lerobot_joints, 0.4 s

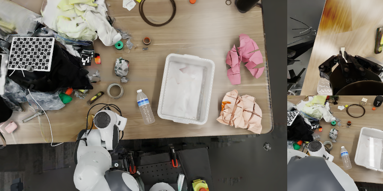R joints 56 37 -19 -134 43 166 67, 421 231 23, 1 -1 -100, 93 38 1, 14. Camera 404 61 1352, 10 -1 -100, -9 -100 0
{"j1.pos": 55.8, "j2.pos": 37.1, "j3.pos": -19.5, "j4.pos": -134.3, "j5.pos": 42.5, "j6.pos": 166.1, "j7.pos": 67.2, "grip.pos": 16}

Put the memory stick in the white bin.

{"j1.pos": 58.1, "j2.pos": 18.3, "j3.pos": -34.0, "j4.pos": -147.2, "j5.pos": 26.3, "j6.pos": 160.8, "j7.pos": 57.3, "grip.pos": 0}
